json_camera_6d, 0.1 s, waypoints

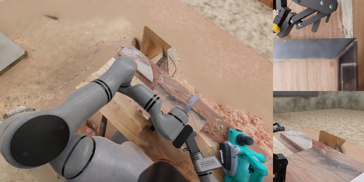R 246 183 626, -19 -78 60, 98 -19 6, 6. L 101 176 646, -2 27 96, -69 69 -21, 30. Camera 721, 2 -27 -96
{"right": {"position": [0.246, 0.183, 0.626], "rotation": [-0.065, -0.600, -0.797, 0.980, -0.188, 0.061], "gripper": 0.006}, "left": {"position": [0.101, 0.176, 0.646], "rotation": [0.725, 0.666, -0.175, -0.688, 0.694, -0.212], "gripper": 0.030}}

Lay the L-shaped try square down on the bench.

{"right": {"position": [0.209, 0.223, 0.617], "rotation": [-0.059, -0.608, -0.791, 0.978, -0.193, 0.075], "gripper": 0.000}, "left": {"position": [0.101, 0.176, 0.646], "rotation": [0.717, 0.674, -0.177, -0.696, 0.687, -0.208], "gripper": 0.000}}
